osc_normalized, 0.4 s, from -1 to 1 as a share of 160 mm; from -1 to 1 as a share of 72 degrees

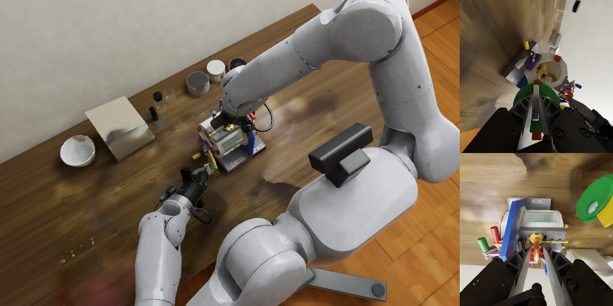R 397 0 233, 27 1 -96, -3 100 0, 19. L 327 123 161, 45 -79 -42, 59 -9 80, 9. Camera -34 286 1134, 35 -23 -91, -56 -83 0

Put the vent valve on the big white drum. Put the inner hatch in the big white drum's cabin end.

[0.000, 0.000, 0.000, 0.000, 0.000, 0.000, 0.55, 0.482, -0.048, -0.165, 0.002, 0.000, 0.130, 1.00]
